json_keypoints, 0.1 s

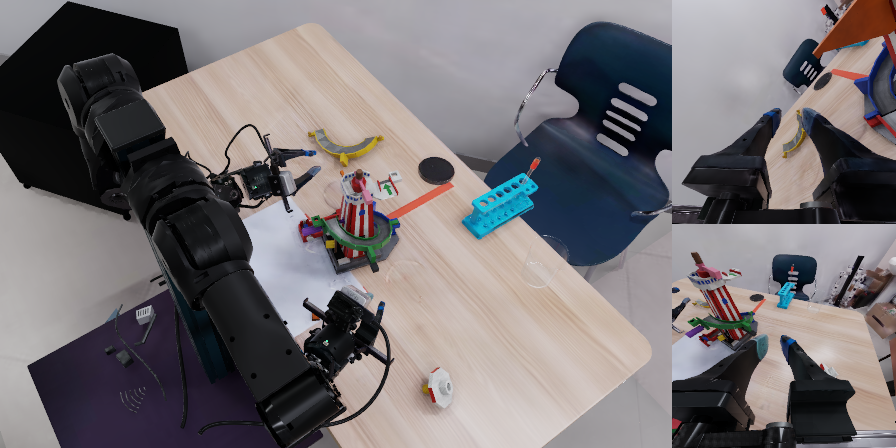R 226 -228 204, 92 30 -26, 31 -95 1, 15. L 339 124 140, 99 -17 3, -8 -60 -80, 25. Camera -98 -572 1094, 33 47 -82, 83 -56 1
{"right": {"points": [115.9, -263.2, 235.1, 220.7, -210.9, 203.5, 231.6, -244.4, 203.9]}, "left": {"points": [220.5, 144.0, 136.2, 337.0, 110.2, 121.7, 340.5, 137.0, 157.7]}}

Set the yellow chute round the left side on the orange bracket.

{"right": {"points": [116.0, -263.3, 235.1, 220.8, -211.2, 203.5, 231.6, -244.3, 203.9]}, "left": {"points": [219.6, 141.5, 135.0, 337.3, 113.9, 117.3, 340.8, 147.0, 149.7]}}
